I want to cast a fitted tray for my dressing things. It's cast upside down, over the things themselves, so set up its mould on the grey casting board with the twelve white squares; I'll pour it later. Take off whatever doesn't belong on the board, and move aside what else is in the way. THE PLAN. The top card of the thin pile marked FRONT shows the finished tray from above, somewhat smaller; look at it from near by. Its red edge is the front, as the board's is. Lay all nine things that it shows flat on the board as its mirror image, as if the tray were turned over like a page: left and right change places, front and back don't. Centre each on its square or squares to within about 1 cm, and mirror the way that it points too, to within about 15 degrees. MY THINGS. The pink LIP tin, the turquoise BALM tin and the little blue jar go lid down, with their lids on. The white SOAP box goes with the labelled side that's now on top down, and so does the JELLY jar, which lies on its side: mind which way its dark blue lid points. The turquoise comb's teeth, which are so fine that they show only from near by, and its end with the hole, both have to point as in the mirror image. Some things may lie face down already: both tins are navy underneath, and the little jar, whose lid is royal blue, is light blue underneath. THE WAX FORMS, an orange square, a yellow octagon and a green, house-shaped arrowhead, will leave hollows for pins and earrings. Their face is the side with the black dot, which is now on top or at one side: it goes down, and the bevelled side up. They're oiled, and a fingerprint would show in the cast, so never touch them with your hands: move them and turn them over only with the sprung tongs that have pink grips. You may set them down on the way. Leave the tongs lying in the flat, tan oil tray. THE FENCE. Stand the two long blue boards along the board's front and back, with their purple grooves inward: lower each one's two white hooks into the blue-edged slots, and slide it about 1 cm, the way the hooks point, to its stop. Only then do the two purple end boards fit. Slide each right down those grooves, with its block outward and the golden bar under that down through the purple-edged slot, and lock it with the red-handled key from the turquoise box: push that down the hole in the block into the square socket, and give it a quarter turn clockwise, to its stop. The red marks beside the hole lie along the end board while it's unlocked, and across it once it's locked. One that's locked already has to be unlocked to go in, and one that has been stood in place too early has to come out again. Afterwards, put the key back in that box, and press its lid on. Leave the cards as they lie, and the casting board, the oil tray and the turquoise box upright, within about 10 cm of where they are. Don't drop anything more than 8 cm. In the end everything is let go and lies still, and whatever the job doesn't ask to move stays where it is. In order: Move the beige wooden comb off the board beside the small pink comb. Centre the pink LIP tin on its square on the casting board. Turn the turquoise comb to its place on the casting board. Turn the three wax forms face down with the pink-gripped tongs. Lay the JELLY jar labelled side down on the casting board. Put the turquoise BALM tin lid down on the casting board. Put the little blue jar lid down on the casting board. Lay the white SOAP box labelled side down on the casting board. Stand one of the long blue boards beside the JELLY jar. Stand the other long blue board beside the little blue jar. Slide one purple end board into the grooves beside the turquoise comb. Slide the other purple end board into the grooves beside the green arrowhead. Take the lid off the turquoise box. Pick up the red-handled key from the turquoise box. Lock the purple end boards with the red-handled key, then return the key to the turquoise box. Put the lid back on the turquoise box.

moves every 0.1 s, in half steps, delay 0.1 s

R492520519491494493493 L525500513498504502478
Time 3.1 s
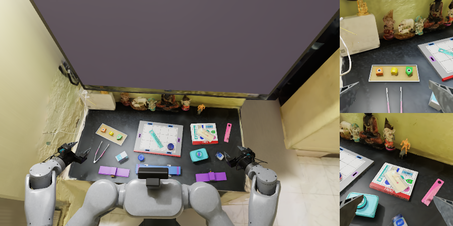C562 R588759336469557576593499538082e581730216 L390760339533558575591501459083e393719218

R481540538482486486493 L549502528495508505478
R463566566469476476500 L585502545493516509488
R455586583460470469500 L606504554491520511500
R444592592456464468500 L624506558489524511500
R444594594456464466500 L628510557489524511500
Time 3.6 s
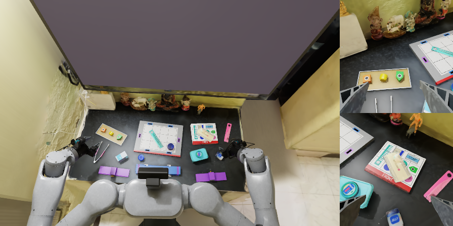C562 R583774349473579555585493552076e598724237 L407761348535566567587504451061e384719229

R443594598456464466500 L633516549488526513500
R442594595454464466500 L636524543488526513500
R442590591456464466500 L635532533488526513500
R444586590460466469500 L636540523486528512500
R457566567471476478500 L635546517486528512500
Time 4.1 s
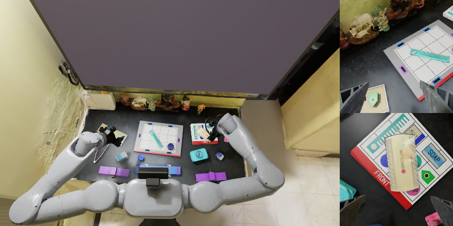C562 R572797372491599513565496576076e606716290 L439767360538576552576506435061e370718263

R468544546480482483500 L631548517486526512500
R485522522489492491500 L632554509486524512500
R491508509 L630556506486524512500
L628562496486524512500
L622566491486524512500
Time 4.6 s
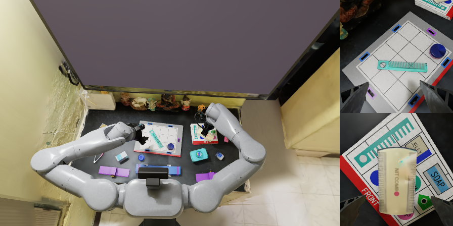C562 R567805380500600500557500582076e596715312 L471780364538586535561506421061e378715306

L619572481486524512500
Re498486502 L616574478486520512500e617492608
Re498484504 L608574471489518511500e618486590
R503496504 L593566480493518511500
L569550481493514509500
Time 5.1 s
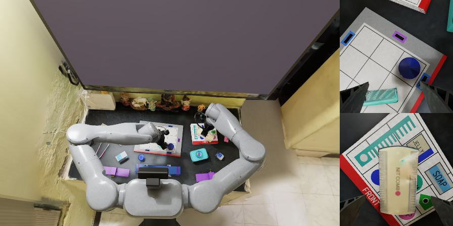C562 R567805380500600500557500582076e595714313 L500798359534592519546502411061e403715333

L548536484493510505500e567492529
L523520493498504502500e536484515
L504506502
hold
hold
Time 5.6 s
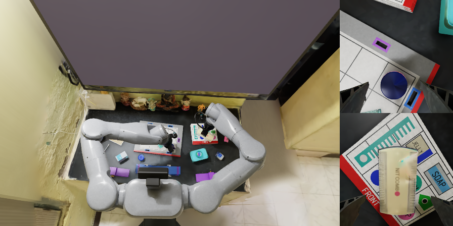C562 R567805380500600500557500582076e595714313 L508804357532594514541500409061e416715339

hold
R501530496
R503558494502498500500
R501562490
R499550494
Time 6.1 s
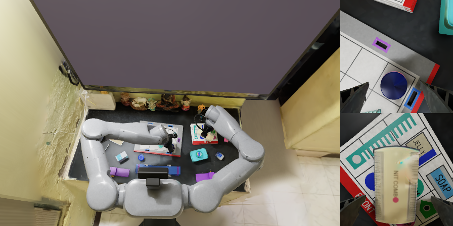C562 R568812380500600501557499582076e595716313 L508804357532594514541500409061e416715339

R496530498
R499516496
R498506500500500502474e495492505
R498502500500502500474e495490505
R502500498500500498486
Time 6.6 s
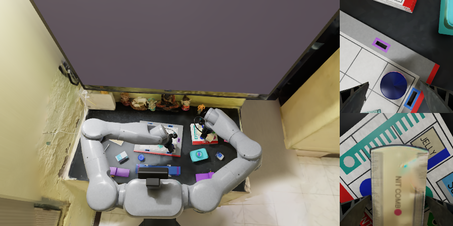C562 R567818380499600501557500582063e594718315 L508804357532594514541500409061e416715339

R500500498500500500490
R500500498498500500490
R500500498498500500490
hold
hold
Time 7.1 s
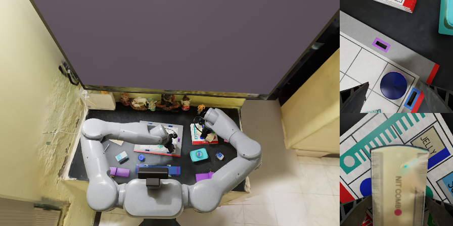C562 R567817380500600500557500582061e594717315 L508804357532594514541500409061e416715339

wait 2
R500474500
R500448500
R523430493502514500490
R547428478502528500490
R582458458502548502490
R604490445504562502490
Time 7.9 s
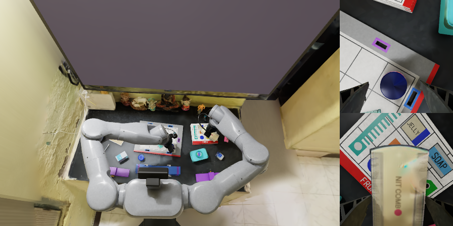C562 R574805376500600500568500573061e598712308 L508804357532594514541500409061e416715339

R621504437502568500490
R620498443502568498490
R616496446502568498490e515466443
R616498444502566498490
R605514455502556498490
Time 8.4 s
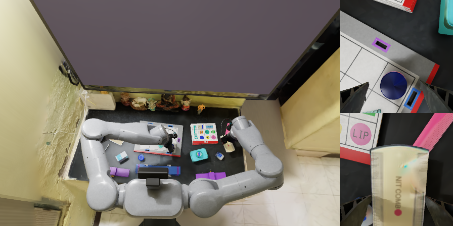C562 R603807359500600499598500520061e604704293 L508804357532594514541500409061e416715339

R583534462502550500490e510516471
R545556476502528500490e496500514
R517566490500506498490
R501550494
R501532492
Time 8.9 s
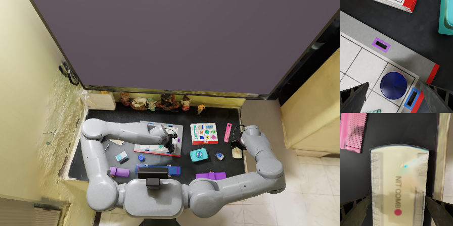C562 R616817353500600502600500492061e605705291 L508804357532594514541500409061e416715339

R500514498e491492523
R498504500e492490515
R502498500
hold
hold
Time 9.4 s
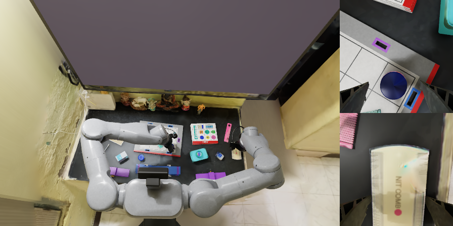C562 R616820352500600501600500493061e604704294 L508804357532594514541500409061e416715339

hold
R498500502500500500514 L498520500498512502500
R500500502500500500507 L498540502498524502500
R500482500 L494554501498514502500
R500462500e494468497 L494556499e521504507
R499444504e491454495 L496542498e521494507
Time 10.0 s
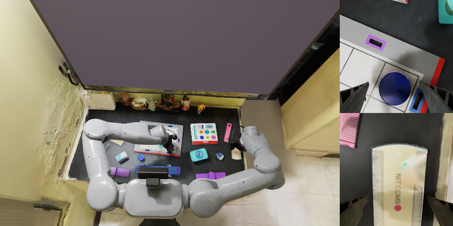C562 R616818352500600500600500492068e604703294 L508812357533594510531500405061e417717340

R503432506 L494524503
R501442508 L499508504502502500471
R499456506e483456506 L500502500500502500471
R499476504e484466514 L500502500500500500484
R506488501 L500502502500500500491
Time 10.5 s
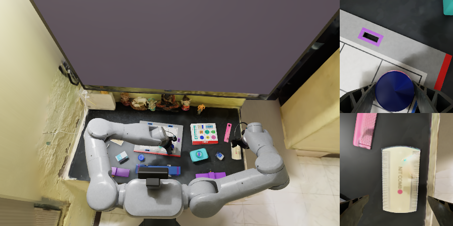C562 R616806353499600501600501492068e602693292 L508816357533594510530500405042e420717341

L500502500500500500491
L498500500500500500491
hold
R477492505502502500477 L500476500
R456486511506504501477 L500450500
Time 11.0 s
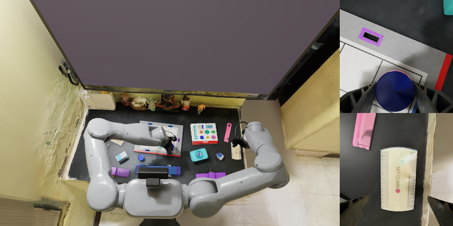C562 R616805353500600501600500492063e600691293 L508816357532594510530499405042e419716340

R425476521510504499488 L477428509502498500490
R406468526514506498500e473446505 L450424512502496500490
R392462529516506498500e466442510 L411452517500492498490e426442460
R394460525513506496500 L385480518500490498490e412454448
R388460528514504498500 L365496519502490502490
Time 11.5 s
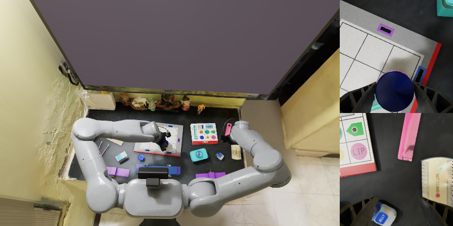C562 R594799359502599512599500484046e596682293 L495803358533594510533499405042e408706335

R387460530515504496500 L369494516500490500490
R396466525512504498500 L389514514500490500490
R402470522512504498500 L407534514500490500490
R430480515508502497500 L449554504
R451486508504500499500e497502510 L482564502
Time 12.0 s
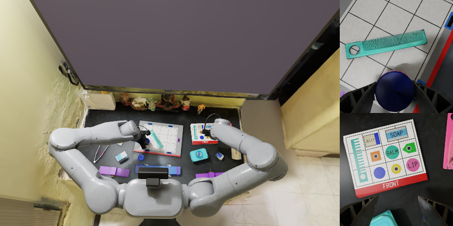C562 R569790366505597524598501478046e590675296 L468807362531594513539500408042e390704322

R477494503e510512501 L499550496
R490500501 L499530496
L500512500
L500504500
hold
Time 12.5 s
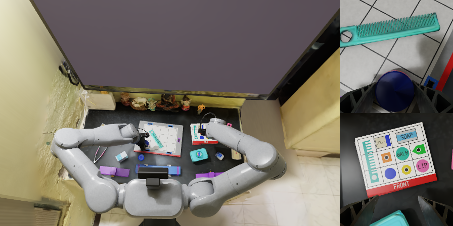C562 R564788367505597526597501478046e590676297 L466816362531594513540499408042e391708324

hold
R469506502498492500500 L500500500502500500514
R441512505494482499500 L500500500500500500507
R405520504490472497500 L502472498
R380526505488466497500e451514583 L500446502
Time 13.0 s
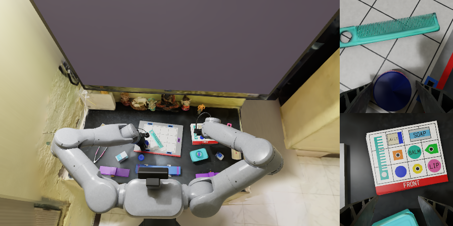C562 R556790367503597523599500486046e586676303 L466815361531594512540499408050e390708322

R366530505486462496500e440522589 L478426499507494495515
R362532505486462498500 L455422492511486491515
R362532507486460496500 L414458481516474486508
R362532505486460496500 L386490474521466480500
R360532506488460497500e410546573 L374510460519460476500
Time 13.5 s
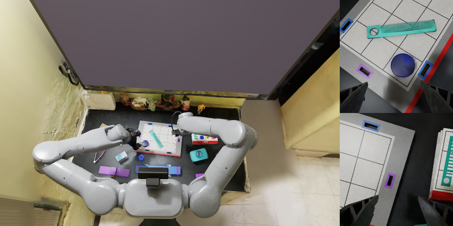C562 R522796369500599513598498519046e568680324 L453802360535590526550505414063e378708301

R360532506488460498500e411558565 L378508462519460474500
R362532505486462498500 L378508462519458474500
R371530504488464498500 L375508466521456474500
R401524504492474499500 L371510466521456476500
R431518501494484499500 L364514463519458478500
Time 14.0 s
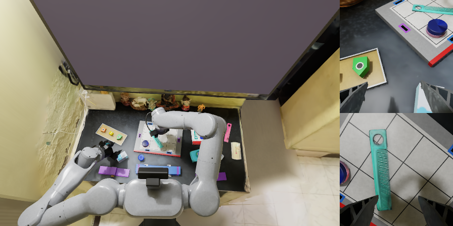C562 R490803371499600502586499550046e546691337 L422803351539574555577507436063e375730247

R466510502498492500500 L370514463517460480500
R486504500 L375514466516462484500
L410510475512472487500
L438508480507482491500
L471502492504492497500
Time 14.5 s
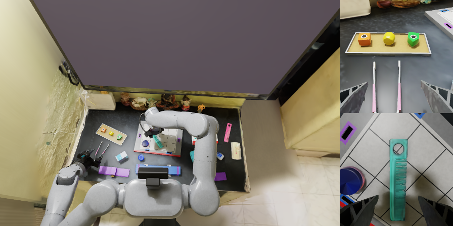C562 R484804371500600500584500555046e539694339 L395806344531559575592501461063e387733227

L488502498
hold
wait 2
R500530498
R502560496498500498500
R505564491
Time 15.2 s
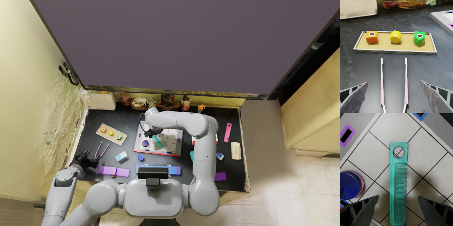C562 R483808372499600501584500555046e539696339 L392806343530558576593500463063e388734226

R503550494
R502530496
R502518496
R502508500500500500470
R502502500500500500470
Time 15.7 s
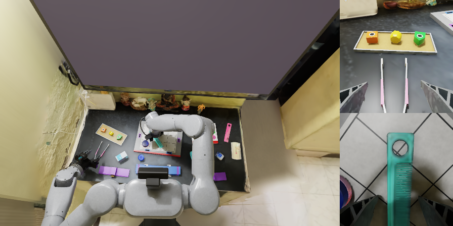C562 R484817371500600500583500555040e537703341 L392806343530558576593500463063e388734226

R502500500500500500483
R502500500500500500490
R502500500500500500490
R502500500500500500490
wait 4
R500472500
R500444500
R509428505502472500490
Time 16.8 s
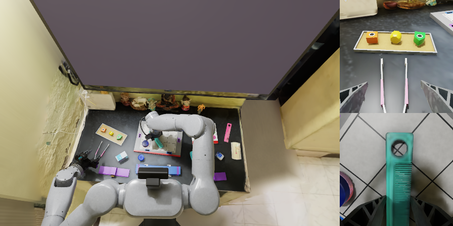C562 R484814370500600499583500555027e538701341 L392806343530558576593500463063e388734226

R520426504502444500490
R528454502500424502490
R532484500498408502490
R541502493496396501490e511474489
R551502492496378499490e488446482
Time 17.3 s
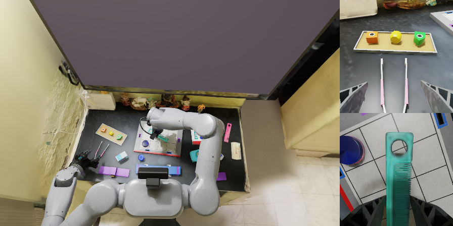C562 R487803372498600501545500589027e547696339 L392806343530558576593500463063e388734226

R569498493499364492490e482438480
R578496488500356488490e488446480
R580496486500360488490e496456481
R572496491499372490490
R555496497499394494490
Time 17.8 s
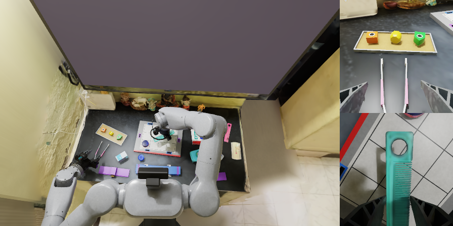C562 R499803371498600500444499583027e546687336 L392806343530558576593500463063e388734226

R540498499500402498490
R536514499500410500490e520504499
R534528498500418500490e526518505
R517554494498456502490
R503570492498492502490
